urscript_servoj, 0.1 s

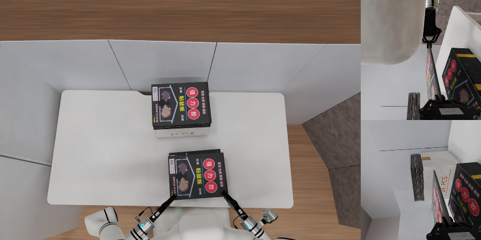R joints -16 88 -173 -74 36 -72 72, 173 -120 181, 77 63 -4, -5 0 -100, 7. L joints -23 -107 59 -74 -95 -116 307, 162 91 180, 70 -72 -3, -5 -1 -100, 7. Camera 184 62 1372, 26 0 -97, -2 -100 0
servoj([-0.2726, 1.5326, -3.0188, -1.2961, 0.6304, -1.2501, 1.2607]) # right
rq_move(226) # right
servoj([-0.3956, -1.8589, 1.0306, -1.2847, -1.6658, -2.0165, 5.3589]) # left
rq_move(226) # left

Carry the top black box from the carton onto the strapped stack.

servoj([-0.2597, 1.7343, -2.9797, -0.8649, 0.5630, -1.4137, 1.4166]) # right
rq_move(255) # right
servoj([-0.2122, -1.9729, 1.0167, -0.8753, -1.7325, -1.9161, 5.1335]) # left
rq_move(255) # left
